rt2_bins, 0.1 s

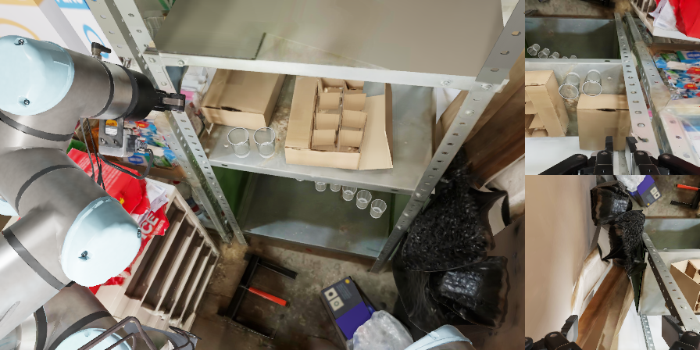R 369 -368 435, 48 -2 -88, 3 100 0, 87. L 441 304 313, 59 0 -81, 1 100 1, 17. Camera 70 -7 782, 46 20 -86, 21 -97 -11

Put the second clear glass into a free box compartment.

0 128 128 128 128 128 128 1 137 121 111 128 123 128 245
